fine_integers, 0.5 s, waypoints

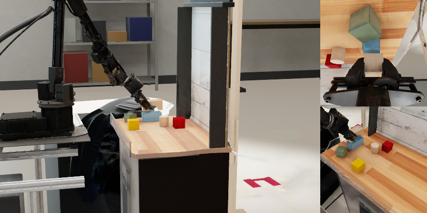R 278 140 56, 67 -4 -74, 8 100 1, 29. Camera -47 -1340 357, 24 95 -20, 97 -24 -1
27760,13962,5613,1017,24091,-199,2918

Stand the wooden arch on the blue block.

27813,13953,4838,1082,24246,-188,5556
